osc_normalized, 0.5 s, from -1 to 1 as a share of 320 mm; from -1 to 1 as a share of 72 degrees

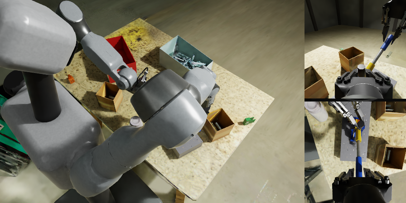R 433 -258 229, 11 -4 -99, 98 -17 11, 31. L 474 -122 175, 43 -78 -45, -88 -48 1, 22. Camera -48 -480 1045, 43 44 -79, 71 -70 0

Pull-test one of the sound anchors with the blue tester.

[0.077, -0.021, 0.018, 0.005, 0.032, -0.025, 0.28, 0.075, -0.021, 0.016, 0.000, 0.000, 0.000, 1.00]
